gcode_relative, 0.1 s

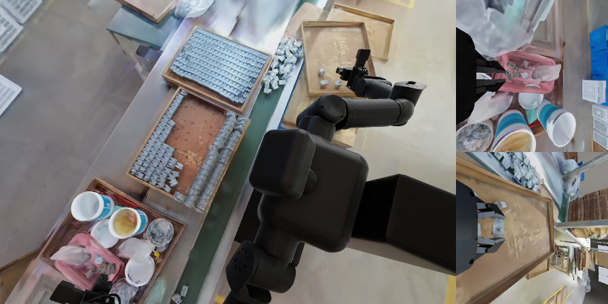R -129 -797 82, 25 -73 -64, -95 -31 -1, 45. L 482 555 165, 47 -1 -88, -4 -100 0, 14. Camera 136 148 1101, 11 -25 -96, -91 -40 0

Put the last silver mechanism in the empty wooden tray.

T1 G91 G1 X1.5 Y-5.8 Z-13.3 A0.0 B0.0 C0.0 S0.0
T2 G91 G1 X0.0 Y0.0 Z0.0 A0.0 B0.0 C0.0 S15.2
